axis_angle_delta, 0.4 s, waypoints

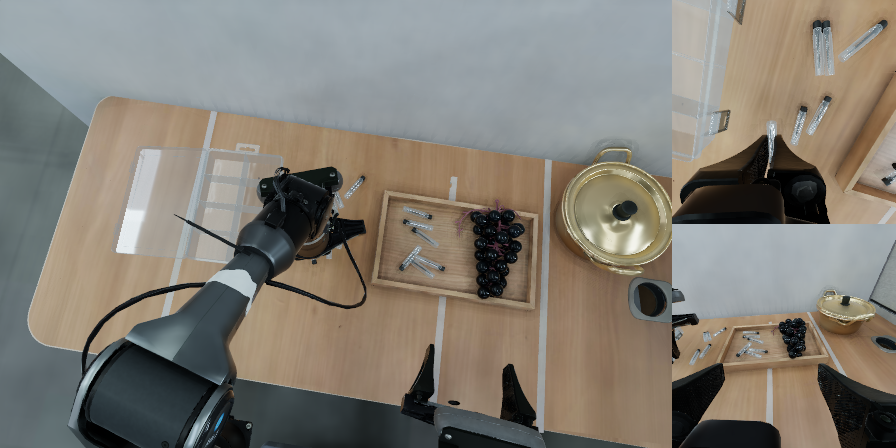R 180 -163 131, 92 -3 -39, -6 -100 -5, 99. L 316 78 41, 1 0 -100, 36 -93 0, 8. Camera 165 8 750, 27 5 -96, 18 -98 0

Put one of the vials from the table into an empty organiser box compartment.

left position: 0.0 0.0 2.5; rotation: -0.38 -0.03 -0.92 0.2; gripper: 0.2
